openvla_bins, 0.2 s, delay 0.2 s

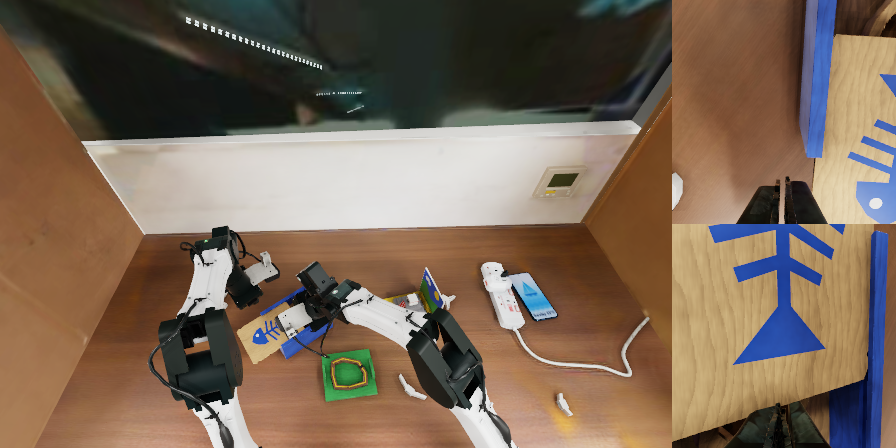R -100 247 889, -52 38 77, -49 -87 10, 0. L -219 204 864, 19 59 78, 60 56 -57, 0. Camera 882, -3 -69 -72

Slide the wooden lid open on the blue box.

125 131 125 128 126 126 0 128 128 128 128 128 128 0
